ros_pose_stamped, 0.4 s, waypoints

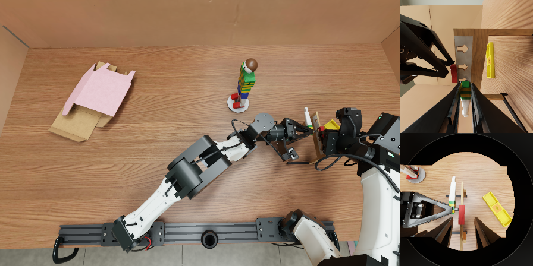R 271 -367 154, 59 -3 -80, -2 -100 2, 41. L 296 -329 112, -2 -100 1, -1 -1 -100, 19. Camera 55 32 784, 35 -1 -94, -3 -100 0
right_pose: {position: {x: 0.2709, y: -0.3667, z: 0.1542}, orientation: {x: 0.950, y: -0.008, z: 0.312, w: 0.012}}
right_gripper: {position: 0.0411}
left_pose: {position: {x: 0.2965, y: -0.3288, z: 0.1119}, orientation: {x: -0.004, y: -0.704, z: 0.710, w: 0.008}}
left_gripper: {position: 0.0193}

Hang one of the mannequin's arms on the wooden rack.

right_pose: {position: {x: 0.2716, y: -0.3629, z: 0.1440}, orientation: {x: 0.953, y: -0.008, z: 0.301, w: 0.001}}
right_gripper: {position: 0.0400}
left_pose: {position: {x: 0.2994, y: -0.3292, z: 0.1154}, orientation: {x: 0.000, y: -0.703, z: 0.711, w: 0.002}}
left_gripper: {position: 0.0075}
